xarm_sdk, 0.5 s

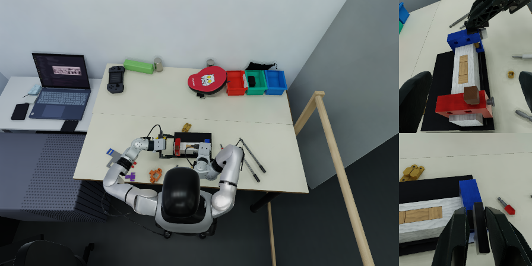R 303 -81 122, 86 -15 -49, -15 -99 5, 18. L 292 70 153, 17 -91 -37, -94 -4 -33, 81. Camera -155 -40 1126, 48 0 -88, 3 -100 2
right.set_servo_cartesian([303.3, -81.2, 121.9, 174.5, -60.8, -3.8])
right.set_gripper_position(185)
left.set_servo_cartesian([291.6, 70.2, 153.4, -138.6, -60.5, -125.2])
left.set_gripper_position(838)

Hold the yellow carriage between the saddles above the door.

right.set_servo_cartesian([315.7, -63.3, 142.9, 189.0, -63.1, -0.7])
right.set_gripper_position(175)
left.set_servo_cartesian([317.8, 100.4, 136.7, -153.8, -38.7, -119.5])
left.set_gripper_position(850)
